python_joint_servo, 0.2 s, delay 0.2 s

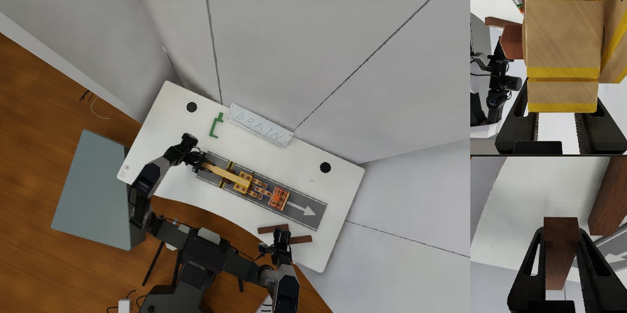R joints 14 88 -20 11 -15 -108, 166 -336 67, 13 -22 -97, 86 52 0, 30. L joints -8 122 -70 16 -59 -107, 358 132 128, 0 -87 -49, 100 0 0, 31. Camera 330 -4 1430, 10 4 -99, 41 -91 0
right.servo_j([0.237, 1.528, -0.342, 0.184, -0.263, -1.891])
right.gripper.move(0.030)
left.servo_j([-0.143, 2.128, -1.213, 0.283, -1.025, -1.875])
left.gripper.move(0.031)

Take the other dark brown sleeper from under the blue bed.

right.servo_j([0.226, 1.612, -0.278, 0.038, -0.268, -1.891])
right.gripper.move(0.000)
left.gripper.move(0.000)
